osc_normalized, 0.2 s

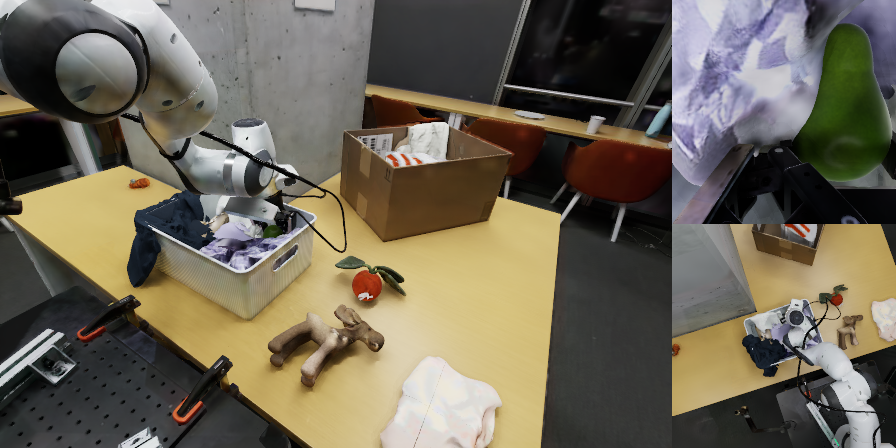R 740 106 82, 21 1 -98, -24 97 -4, 62. Camera 168 -435 621, 72 44 -54, 55 -83 6

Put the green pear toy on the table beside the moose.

[0.001, -0.002, 0.000, 0.000, 0.000, 0.000, 0.51]
